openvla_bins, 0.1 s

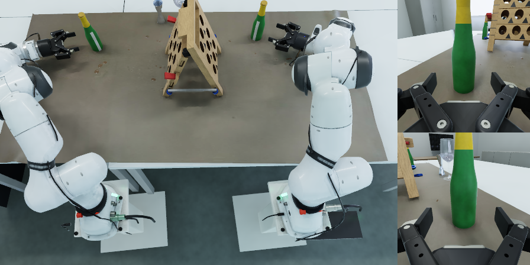R 337 -461 1369, -86 -42 29, 50 -80 33, 87. L -554 -417 1365, 94 -28 20, 34 87 -37, 87. Camera 1160, -2 -39 -92

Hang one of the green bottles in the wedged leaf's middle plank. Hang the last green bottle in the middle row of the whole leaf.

128 128 127 128 128 127 255 128 128 128 128 128 128 255
